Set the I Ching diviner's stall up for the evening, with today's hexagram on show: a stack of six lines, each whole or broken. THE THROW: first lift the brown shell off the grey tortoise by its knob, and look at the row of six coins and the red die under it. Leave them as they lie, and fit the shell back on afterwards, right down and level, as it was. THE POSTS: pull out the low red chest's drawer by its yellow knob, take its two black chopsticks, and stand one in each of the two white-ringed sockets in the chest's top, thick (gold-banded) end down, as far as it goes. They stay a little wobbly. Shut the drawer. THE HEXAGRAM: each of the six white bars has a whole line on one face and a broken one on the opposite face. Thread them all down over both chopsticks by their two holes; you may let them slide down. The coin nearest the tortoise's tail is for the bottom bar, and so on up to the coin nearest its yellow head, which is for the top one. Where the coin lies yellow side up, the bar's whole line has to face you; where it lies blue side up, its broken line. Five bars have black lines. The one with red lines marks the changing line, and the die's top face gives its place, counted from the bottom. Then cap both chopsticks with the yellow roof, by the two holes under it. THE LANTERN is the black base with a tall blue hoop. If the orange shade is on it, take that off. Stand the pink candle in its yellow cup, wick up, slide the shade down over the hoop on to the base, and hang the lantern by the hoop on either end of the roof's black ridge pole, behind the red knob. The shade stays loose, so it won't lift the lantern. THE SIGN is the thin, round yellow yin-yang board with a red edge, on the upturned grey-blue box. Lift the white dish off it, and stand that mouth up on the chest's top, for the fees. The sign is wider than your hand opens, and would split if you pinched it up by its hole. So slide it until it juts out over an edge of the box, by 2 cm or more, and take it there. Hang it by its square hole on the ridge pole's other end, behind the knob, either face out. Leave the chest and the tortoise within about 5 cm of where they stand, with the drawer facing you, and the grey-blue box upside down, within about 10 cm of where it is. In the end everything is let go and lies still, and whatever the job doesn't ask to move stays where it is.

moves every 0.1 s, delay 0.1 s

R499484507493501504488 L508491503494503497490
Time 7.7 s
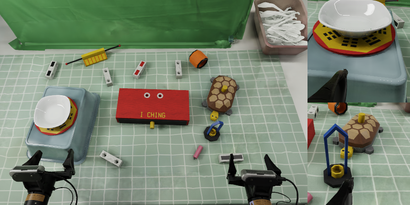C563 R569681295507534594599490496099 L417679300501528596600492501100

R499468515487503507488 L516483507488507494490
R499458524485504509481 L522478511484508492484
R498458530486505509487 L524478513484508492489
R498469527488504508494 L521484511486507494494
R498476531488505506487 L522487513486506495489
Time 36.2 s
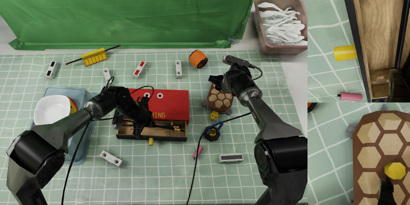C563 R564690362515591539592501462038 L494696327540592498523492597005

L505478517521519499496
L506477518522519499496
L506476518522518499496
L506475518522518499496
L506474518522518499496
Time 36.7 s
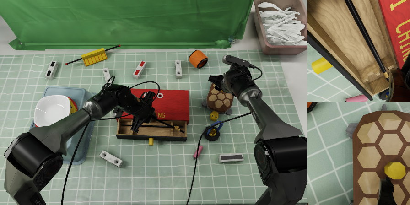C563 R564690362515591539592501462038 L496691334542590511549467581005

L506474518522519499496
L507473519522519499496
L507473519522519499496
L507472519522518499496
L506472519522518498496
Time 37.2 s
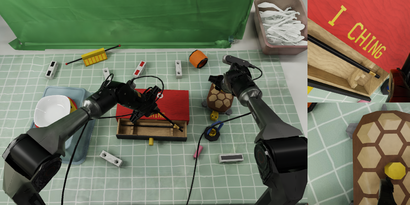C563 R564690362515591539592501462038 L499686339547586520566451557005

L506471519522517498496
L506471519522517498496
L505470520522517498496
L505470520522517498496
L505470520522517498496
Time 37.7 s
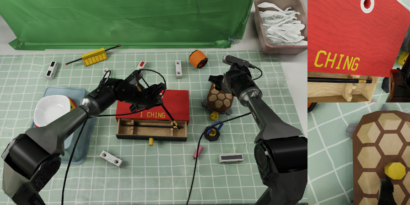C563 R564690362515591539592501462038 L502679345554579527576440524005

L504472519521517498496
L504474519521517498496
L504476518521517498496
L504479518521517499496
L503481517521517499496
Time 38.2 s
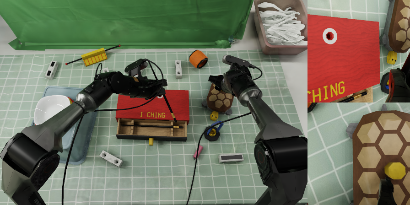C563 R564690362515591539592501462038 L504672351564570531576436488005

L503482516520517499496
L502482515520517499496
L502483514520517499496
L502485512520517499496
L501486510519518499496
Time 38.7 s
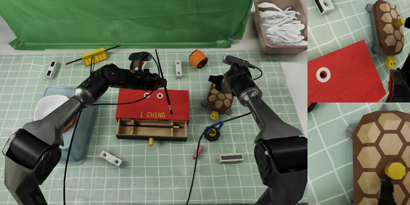C563 R564690362515591539592501462038 L506667356573561532568443454005

L501487509519518499496
L500488508519518499496
L499489506519518499496
L499490505519518499496
L498491504519519499496
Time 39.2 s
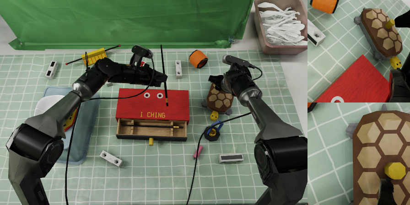C563 R564690362515591539592501462038 L506666360580553527553458426005

L498493502519519499496
L497494501519519499496
L496496501519518499496
L495497499519518499496
L494498498518518499496
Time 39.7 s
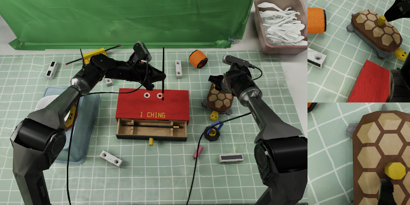C563 R564690362515591539592501462038 L505666361586547518531480407005

L496497498513513499496
L496497498511511498496
L496498497511511498496
L495499497512512498496
L496497498508508498496
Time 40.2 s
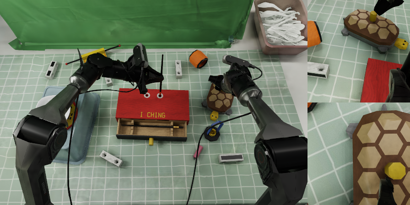C563 R564690362515591539592501462038 L503669360589544510512498401005

L497494498504505498496
L498492499
L499492499
L499493500
L499493500
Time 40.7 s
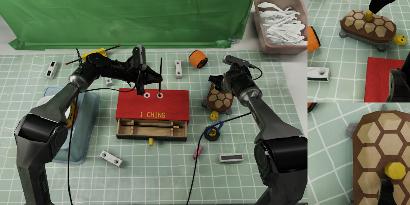C563 R564690362515591539592501462038 L503669360590543508509500400005

L499494500
L499496499
L500498499
hold
hold
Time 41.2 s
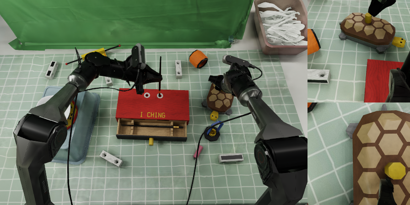C563 R564690362515591539592501462038 L503667360590542508509500400005

hold
L500502500
L500504500
L500506500
L500509500
L499511500
L499513501
L499513501
L499514502
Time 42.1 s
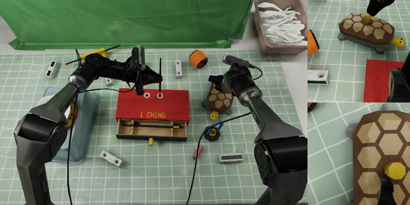C563 R564690362515591539592501462038 L503669359591542507508500400005

L499514502
L499514503
L499516503
L499517503
L499518502
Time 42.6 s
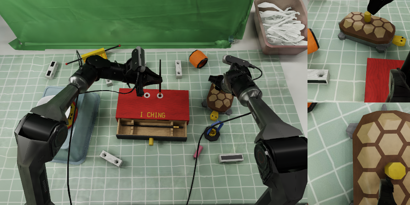C563 R564690362515591539592501462038 L503671360591541508508501400005

L499518502
L499517501
L499516501
L499516501
L499517501
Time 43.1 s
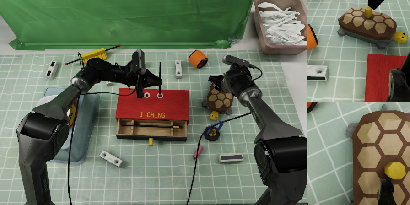C563 R564690362515591539592501462038 L503674360591541507508500400005

L499517501
L498516501
L499516501
L499516501
L499516502
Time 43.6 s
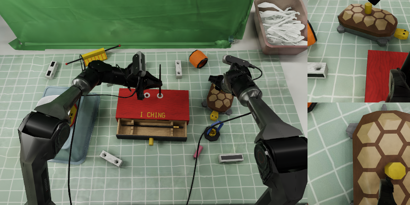C563 R564690362515591539592501462038 L503677360591541507508500400005

L500516502
L500513501
L500510501
L500508501
L500507501
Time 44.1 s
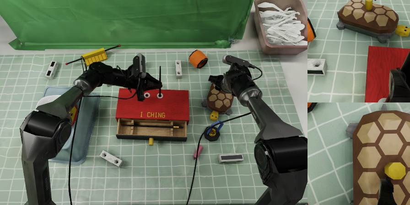C563 R564690362515591539592501462038 L503680360591542507508500400005

L500507501
L500507501
L499507501
L499505501
L499504501
L499504500
L499503500
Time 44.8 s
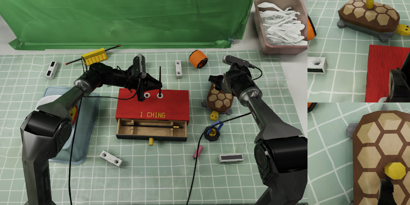C563 R564690362515591539592501462038 L503681360591542508509499400005

L499502500
hold
hold
L500508500500500501509
L500514500
L500514500
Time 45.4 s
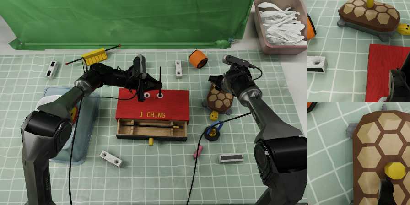C563 R564690362515591539592501462038 L503681360591541508509500400005

L500518500
L499521500
L499523500
L498525500
L498527499
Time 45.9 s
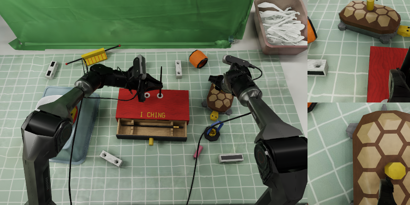C563 R564690362515591539592501462038 L503681360592539508508501400006

L498530500498499503500
L498533500498499503500
L498533500498499504500
L497533500497499504500
L497533500497499505500
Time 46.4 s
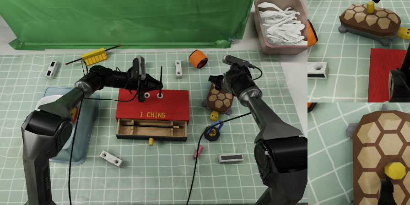C563 R564690362515591539592501462038 L504681360593537509508502400006

L497533500497499505518
L497532500497499506518
L498525499497500504511
L502498497
L504483499502501497500
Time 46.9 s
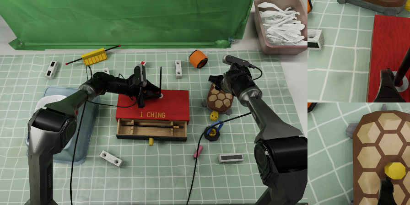C563 R564690362515591539592501462038 L501695360589545509511498401023

L504483499502501497500
L504484499502501497500
L503487499
L502492500
L501496501
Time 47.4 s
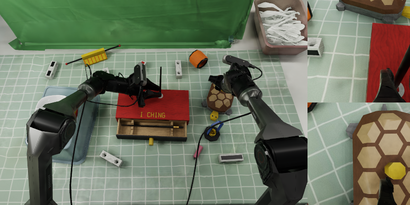C563 R564690362515591539592501462038 L502692360590543509510500400023

hold
hold
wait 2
L488499496500500501500
L476497493500500503500
L473498485501501506500
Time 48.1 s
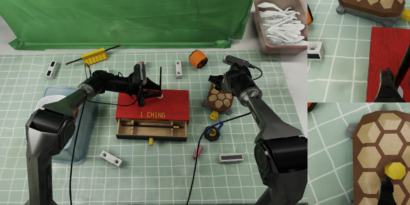C563 R564690362515591539592501462038 L501690359590543508509501400023

L472502482502501509500
L479506473503502514496
L484508469503501517500
L486510465504501520494
L488511462504501521500
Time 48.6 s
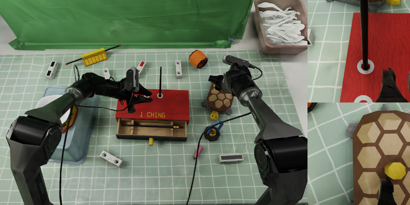C563 R564690362515591539592501462038 L493688349583556509505508400019

L489514462504501521500
L489516466504501520500
L491514478503499514500
L491516483502499512500
L491517486502498511500
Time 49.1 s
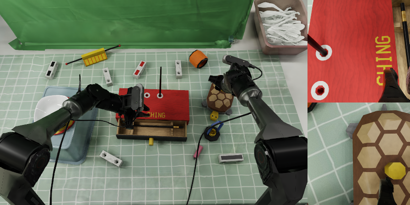C563 R564690362515591539592501462038 L491690336569572510499515401017

L491517486502499510500
L493513491501499507500
L494512494501499506500
L494512495501498506500
L494513495501498506500
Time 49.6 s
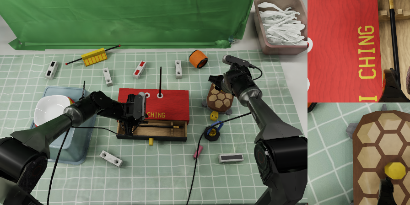C563 R564690362515591539592501462038 L490694330563577510496516401017

L494513495501498505500
L494513496501498505500
L494512496501499505500
L494511497501499505500
L494508498501499503500
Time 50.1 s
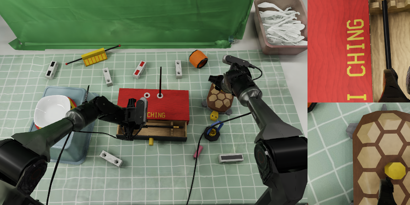C563 R564690362515591539592501462038 L489696328559580511495517402017

L495506500501498502500
L496505501
L496505501
L496505501
L497504501
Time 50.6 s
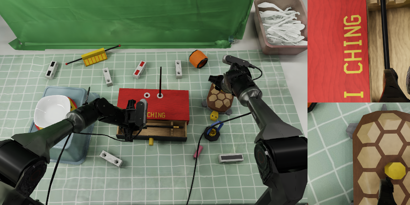C563 R564690362515591539592501462038 L488698328558580512496517402017

L498502501
hold
hold
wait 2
L505507501
L510513502
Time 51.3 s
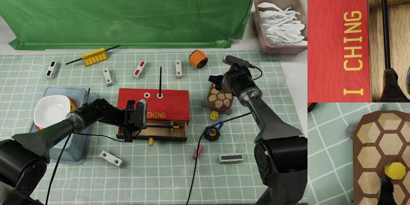C563 R564690362515591539592501462038 L488698328558581513496518402017

L511515503
L512517502
L511514503
L510511504
L509509504
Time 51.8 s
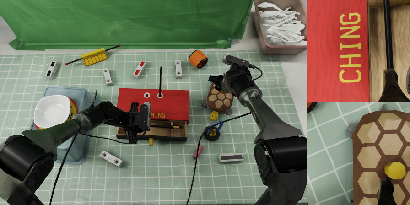C563 R564690362515591539592501462038 L491703328557581512496518402017

L507507504
L507507503
L508508503
L508508503
L507506503
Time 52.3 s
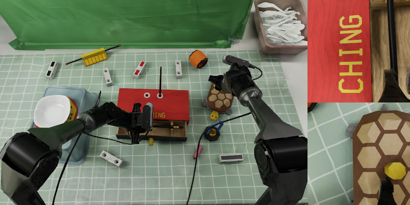C563 R564690362515591539592501462038 L493706329558581513496518402017

L505504503
L504503502
L503502502
L503502502
L503502502
L503502501499501500483
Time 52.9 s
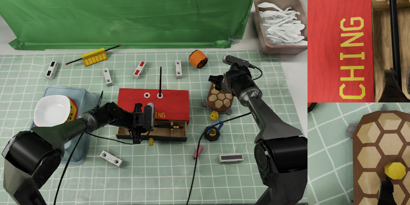C563 R564690362515591539592501462038 L494706330558581513497518402011

L502501500500501500483
L501501500500500500495
L500501500500500500495
L500501500500500500495
hold
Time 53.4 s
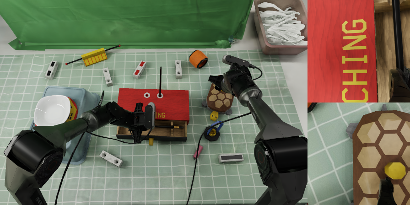C563 R564690362515591539592501462038 L494707330558581513496518402006

hold
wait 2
L499487499
L498473498499499500495
L493468495497496500495
L490466492495494499495
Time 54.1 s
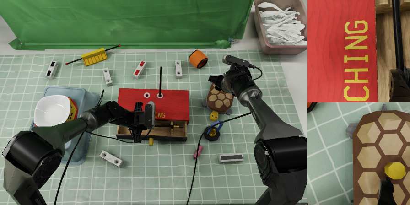C563 R564690362515591539592501462038 L494701329557581513498517401005

L484475488491490498495
L479484485489486498495
L474490483486482498495
L473493483485481497495
L474492485485480497495
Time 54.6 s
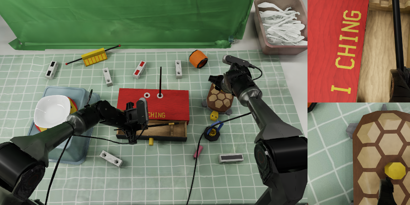C563 R564690362515591539592501462038 L486696324557582512519501402005

L476491487486479496495
L479490489486478495495
L481490490486478495495
L482489493486478494495
L484488494487478494495
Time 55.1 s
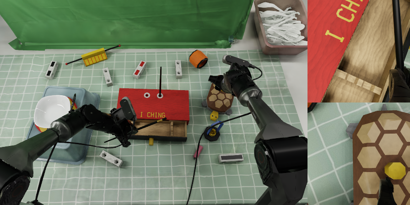C563 R564690362515591539592501462038 L478693321557581514546482413005

L485488497487478493495
L487488498487478493495
L488488500486478493495
L489488501486478493495
L491487502486478492495
